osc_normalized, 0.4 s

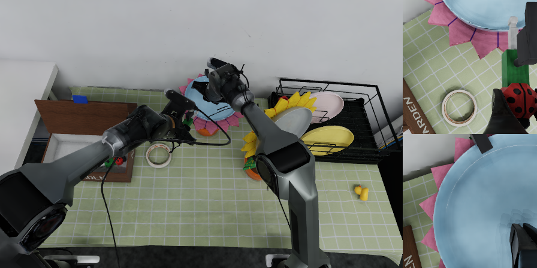R 513 -93 201, 40 5 -91, -29 -94 -18, 0. L 374 3 230, 40 -30 -87, -58 -81 1, 29. Camera 5 -2 893, 47 -7 -88, -1 -100 8

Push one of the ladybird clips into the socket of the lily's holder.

[0.001, 0.000, -0.001, 0.000, 0.000, 0.000, 1.00, -0.001, -0.001, -0.007, 0.004, 0.004, -0.002, 0.67]
